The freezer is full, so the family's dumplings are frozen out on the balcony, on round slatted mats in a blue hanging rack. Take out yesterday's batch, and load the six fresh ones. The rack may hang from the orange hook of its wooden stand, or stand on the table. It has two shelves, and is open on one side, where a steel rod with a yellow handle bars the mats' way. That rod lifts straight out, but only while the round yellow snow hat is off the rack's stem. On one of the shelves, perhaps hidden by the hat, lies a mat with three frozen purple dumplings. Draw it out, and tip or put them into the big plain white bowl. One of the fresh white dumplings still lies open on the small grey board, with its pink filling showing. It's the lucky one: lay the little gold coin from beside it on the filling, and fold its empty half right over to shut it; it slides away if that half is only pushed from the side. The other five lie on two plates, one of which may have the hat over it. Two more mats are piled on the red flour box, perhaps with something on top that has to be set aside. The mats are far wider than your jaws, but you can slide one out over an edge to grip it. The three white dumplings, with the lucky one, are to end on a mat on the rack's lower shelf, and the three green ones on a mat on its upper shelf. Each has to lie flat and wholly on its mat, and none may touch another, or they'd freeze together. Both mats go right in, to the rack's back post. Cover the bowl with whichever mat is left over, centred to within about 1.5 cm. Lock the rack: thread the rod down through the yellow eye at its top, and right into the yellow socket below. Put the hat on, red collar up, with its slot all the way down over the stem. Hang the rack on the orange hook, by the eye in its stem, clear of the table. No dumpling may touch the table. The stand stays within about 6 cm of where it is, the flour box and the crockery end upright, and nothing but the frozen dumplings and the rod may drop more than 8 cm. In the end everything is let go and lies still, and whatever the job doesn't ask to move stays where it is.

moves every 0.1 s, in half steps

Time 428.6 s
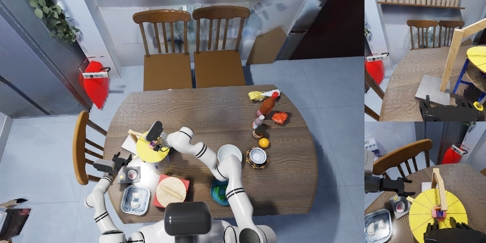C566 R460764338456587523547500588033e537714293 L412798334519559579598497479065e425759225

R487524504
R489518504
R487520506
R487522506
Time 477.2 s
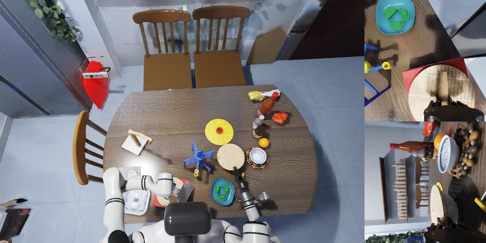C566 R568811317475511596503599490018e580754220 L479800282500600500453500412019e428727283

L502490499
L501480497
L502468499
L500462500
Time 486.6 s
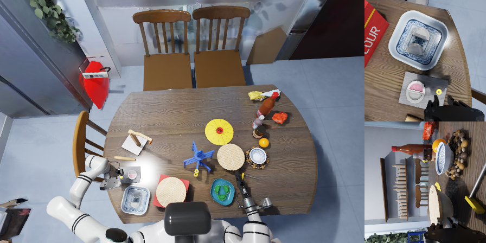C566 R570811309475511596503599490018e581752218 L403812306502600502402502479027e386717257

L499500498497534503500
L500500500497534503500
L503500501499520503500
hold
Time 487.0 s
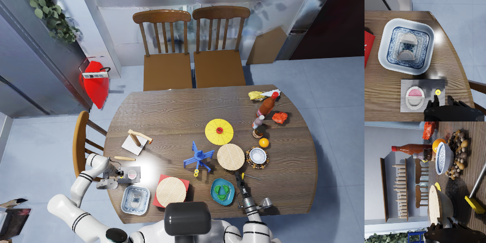C566 R570811309475511596503599490018e581752218 L403812306500600500400500497027e387716258

Le504510499
Le503510497
hold
hold
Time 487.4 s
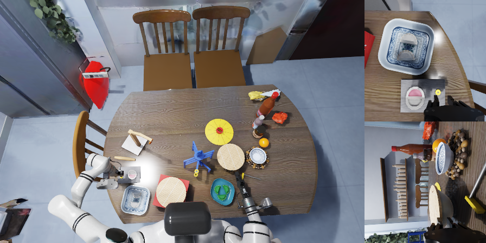C566 R570811309475511596503599490018e581752218 L403812306500600500400500497027e387717258

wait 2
L501518502
L501534502
L502528499
L502524499
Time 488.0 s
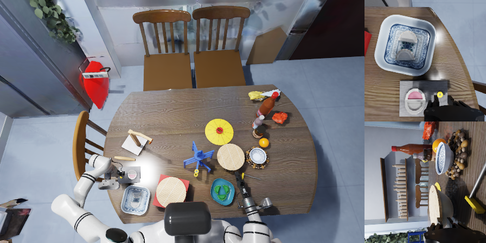C566 R570811309475511596503599490018e581752218 L403817307500600500400500497027e388720258

L498526501
L499524498
L500520500
L500516500
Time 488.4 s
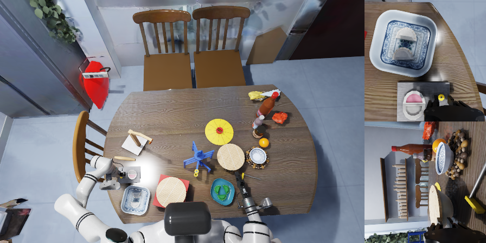C566 R570811309475511596503599490018e581752218 L403821307500600500400500497027e390722259

L500512500
L500512500
L498514501
L500514500
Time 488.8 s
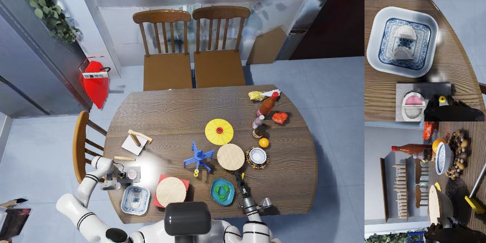C566 R570811309475511596503599490018e581752218 L403824307500600500400500497027e391724259

L500508500
hold
hold
hold
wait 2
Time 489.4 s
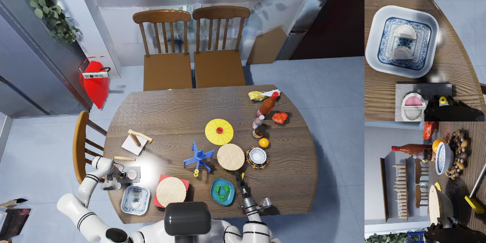C566 R570811309475511596503599490018e581752218 L403824307500600500400500497027e391724259

L500504500500500500480
L500506500500500500480
L499504498500500500489
L500502500500500500493
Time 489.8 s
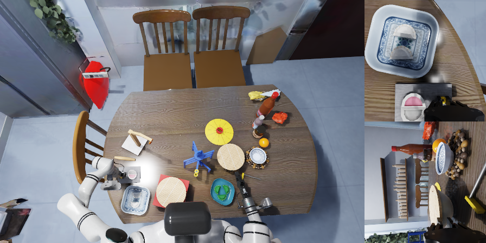C566 R570811309475511596503599490018e581752218 L403825307500600500400500497015e391724259

L500490500500500500493
L500478500500500500493
L498472501
L496472501
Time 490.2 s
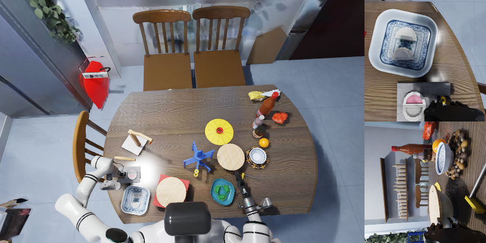C566 R570811309475511596503599490018e581752218 L403821306500600500400500497015e390723259

L498482501
L499492503
hold
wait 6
L521498500
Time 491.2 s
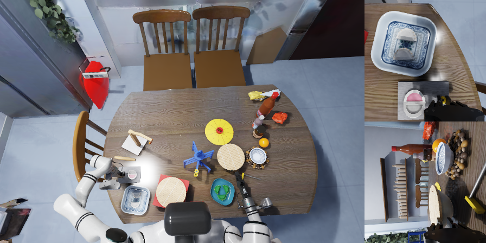C566 R570811309475511596503599490018e581752218 L404820307500600500400500497015e390722259

L542496501
L564496502
L568496501
L557496500
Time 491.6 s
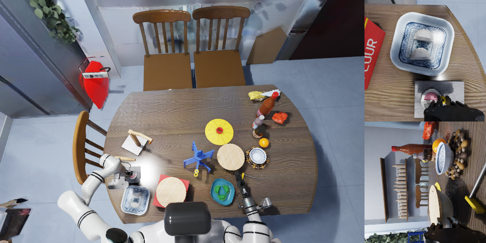C566 R570811309475511596503599490018e581752218 L415818307500600500400500496015e392723262

L536508501
L527520500
L516522499
L508518499
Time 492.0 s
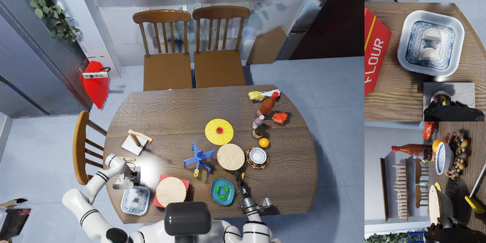C566 R570811309475511596503599490018e581752218 L420821307500600500400500497015e394725263

L502510499500500500514
L504504499500500500512
L502502499500500500509
hold
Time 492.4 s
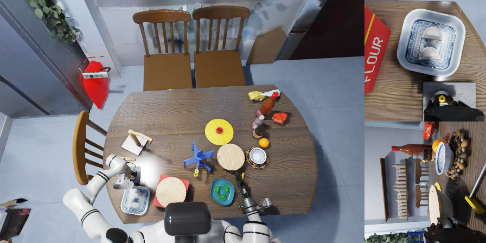C566 R570811309475511596503599490018e581752218 L419822307500600500400500496026e395725263

hold
hold
hold
L501484497
L500466500
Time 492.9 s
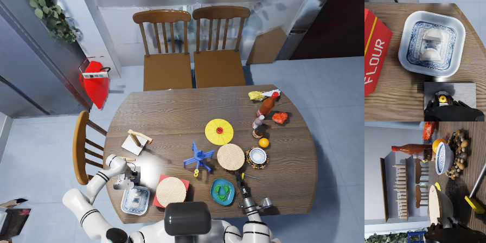C566 R570811309475511596503599490018e581752218 L420821307500600500400500497026e394725263

L496462501
L496466501
L498482501
L499494503
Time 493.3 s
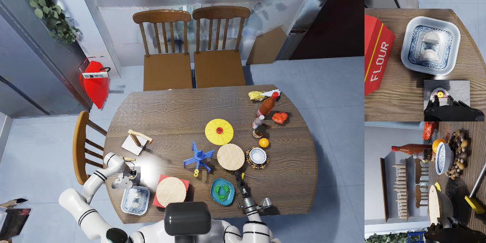C566 R570811309475511596503599490018e581752218 L420815307500600500400500497026e393722263

hold
hold
L499494503500508500538
L499490503500516500538
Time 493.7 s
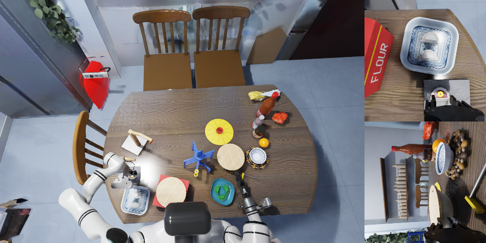C566 R570811309475511596503599490018e581752218 L420814307500600500400500501048e393721264

L497488505500524500525
L498486507500532500507
L498486507500534500500
L497488505500534500500
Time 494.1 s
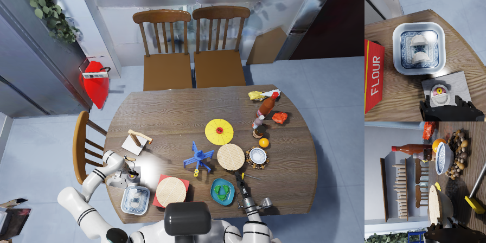C566 R570811309475511596503599490018e581752218 L420812309500600500403500525064e392719265

L497492503501534502500
L497492503501534502500
L499494503500536500500
L499496503502536499500
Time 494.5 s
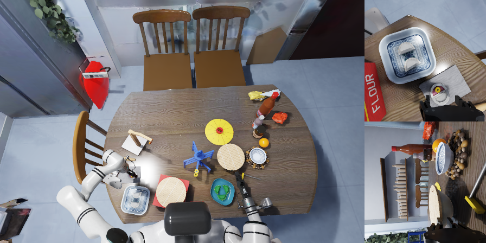C566 R570811309475511596503599490018e581752218 L420810309500600500414500551064e392717266

L499498503500534500500
L500500500500534500500
L500500500500534500500
L498500501500536500500
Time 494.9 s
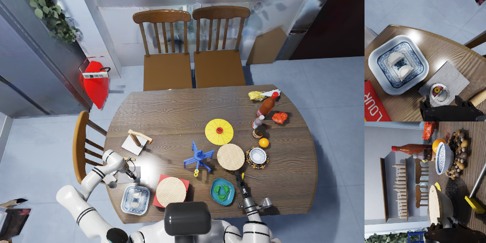C566 R570811309475511596503599490018e581752218 L420810309500600500431500572064e392716266

L499500503500536500500
L498500501500534500500
L500498500500534500500
L498498501502534499500
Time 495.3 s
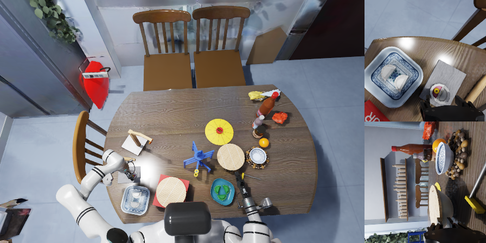C566 R570811309475511596503599490018e581752218 L419810309500600500449500586064e392716266

L501500502502536499500
L497500499500536500500
L500500500500534500500
L499500503500534500500
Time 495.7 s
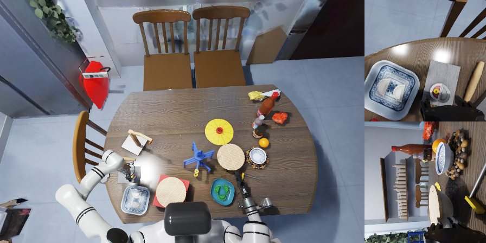C566 R570811309475511596503599490018e581752218 L420810309500600500475500597064e392715266

L500500500500534500500
L498498501500534500500
L500498500500520500500
Le501508497
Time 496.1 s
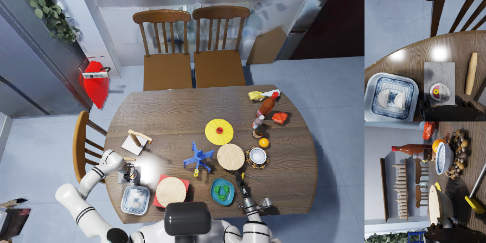C566 R570811309475511596503599490018e581752218 L419810309500600500497500600064e392714267

Le501510497
hold
hold
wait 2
L500522500
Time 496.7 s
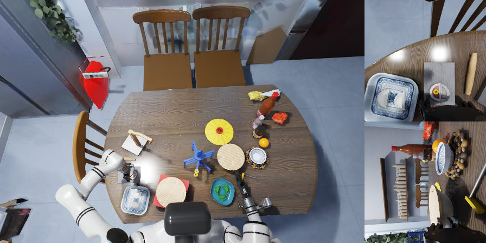C566 R570811309475511596503599490018e581752218 L419811309500600500497500600064e392716266

L501544502
L501554497
L504554499
L502540499
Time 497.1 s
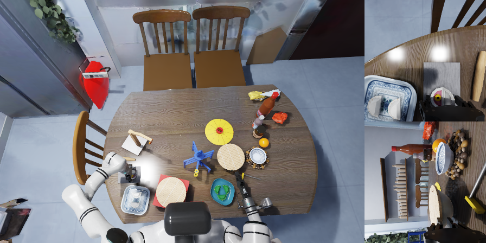C566 R570811309475511596503599490018e581752218 L419821309500600500497500600064e394721266

L502526499
L501512496500500500490
L499504492500500500490
L499500492500500500486
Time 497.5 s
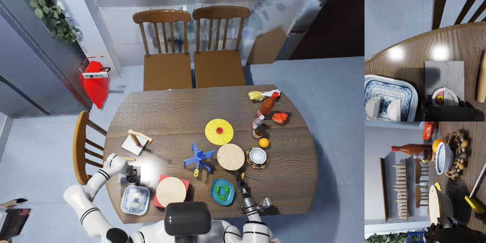C566 R570811309475511596503599490018e581752218 L420823308501600500497500600054e395723266

L496500493501500502491
L497500497501500502495
L495502497500500500495
L495488497500500500495
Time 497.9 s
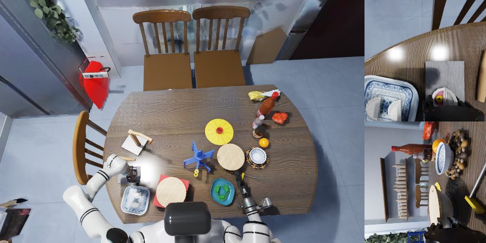C566 R570811309475511596503599490018e581752218 L420822308501600501498499600050e394722265

L497476497498498501505
L496470499
L499470503
L497482490502500499506
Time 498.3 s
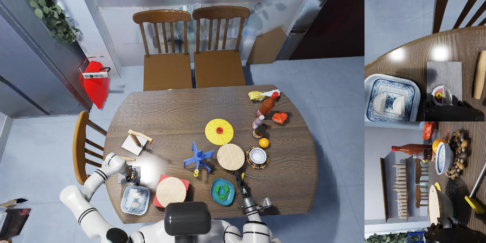C566 R570811309475511596503599490018e581752218 L420818308500600500497500600046e393720266

L498494482
L495500477
L496500480
L495504485
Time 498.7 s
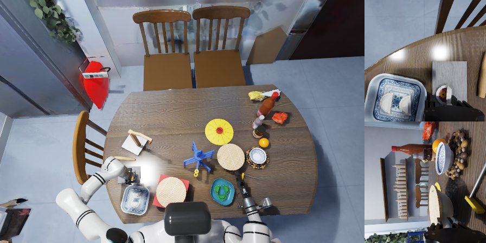C566 R570811309475511596503599490018e581752218 L420817303501600501497500600043e390719262

L496506489
L497506490
L497506490
L496504495
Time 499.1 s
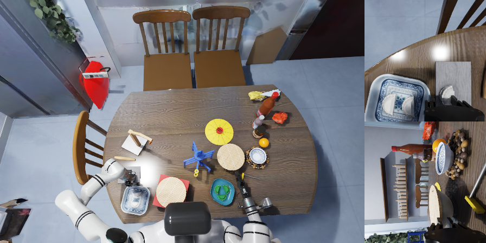C566 R570811309475511596503599490018e581752218 L420818301501600501497499600043e390720261

L497502499
L497486503
L497474505
L496466520
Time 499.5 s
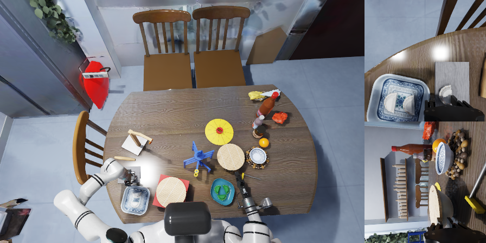C566 R570811309475511596503599490018e581752218 L420815302501600500497500600043e389718261

L497466530
L497474528
L498482520
L497492509
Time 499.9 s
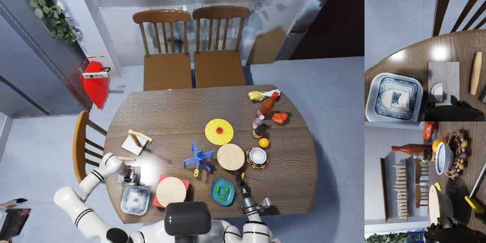C566 R570811309475511596503599490018e581752218 L420811306501600501497500600043e390716264

L497496505
hold
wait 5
L501500496
L501500489
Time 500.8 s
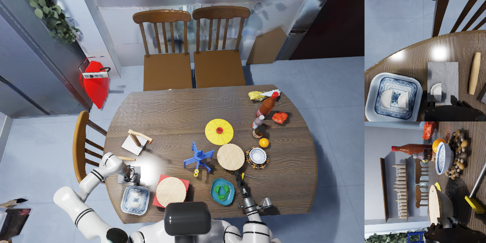C566 R570811309475511596503599490018e581752218 L420810306501600501497499600043e390715264

L499500485
L498500488
L498500494
hold
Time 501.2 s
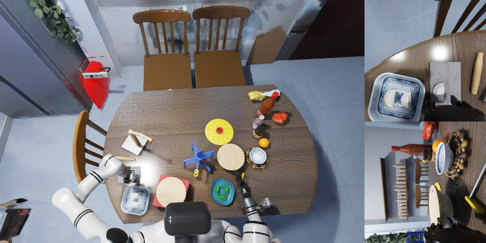C566 R570811309475511596503599490018e581752218 L420810304501600501497499600043e390715263

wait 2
L500522500499500503500
L500542500
L508552499
L506554498
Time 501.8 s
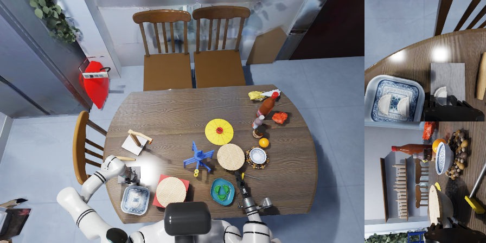C566 R570811309475511596503599490018e581752218 L419818305499600500497500600043e391719264

L506542498
L506528498
L504514499500500500490
L503506497
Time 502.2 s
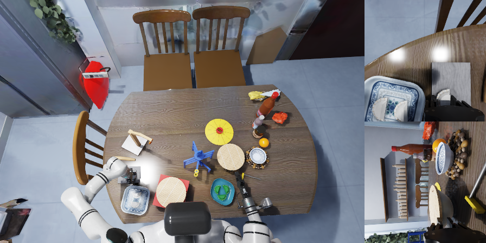C566 R570811309475511596503599490018e581752218 L420823305499600500497500600037e393722264

L502502499500500500479
L504502499499500498484
L504502499499500498489
L504502499500500500489
